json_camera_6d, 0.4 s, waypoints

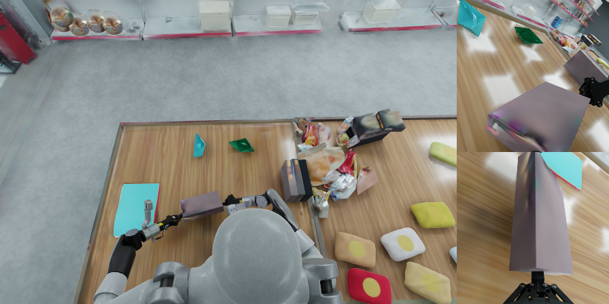R -23 282 1251, -80 21 57, -23 -97 3, 0. L -250 337 1218, 71 -26 65, 69 10 -71, 0. Camera 1332, 0 -50 -87
{"right": {"position": [-0.023, 0.282, 1.251], "rotation": [-0.559, 0.111, -0.821, -0.233, -0.972, 0.026], "gripper": 0.000}, "left": {"position": [-0.250, 0.337, 1.218], "rotation": [-0.121, -0.959, -0.257, 0.693, 0.103, -0.713], "gripper": 0.000}}

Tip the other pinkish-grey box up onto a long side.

{"right": {"position": [-0.020, 0.274, 1.240], "rotation": [-0.594, -0.184, -0.783, -0.044, -0.965, 0.260], "gripper": 0.000}, "left": {"position": [-0.236, 0.321, 1.212], "rotation": [-0.275, -0.959, -0.068, 0.620, -0.123, -0.775], "gripper": 0.000}}
